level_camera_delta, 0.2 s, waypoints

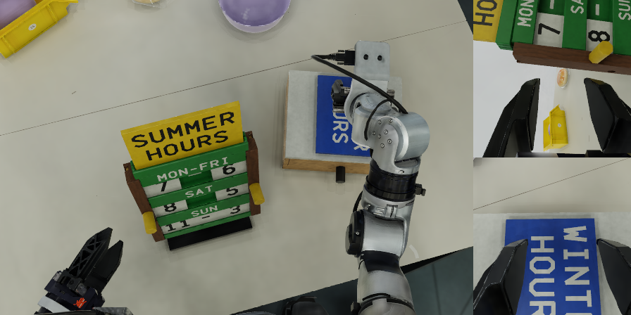R 191 829 392, 5 74 67, 100 1 -8, 56. L -163 736 127, 49 16 86, 14 96 -25, 36. Camera 939, 0 95 31, 100 0 0

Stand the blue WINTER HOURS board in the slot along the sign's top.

R499498501500500499499 L503503494501500503499
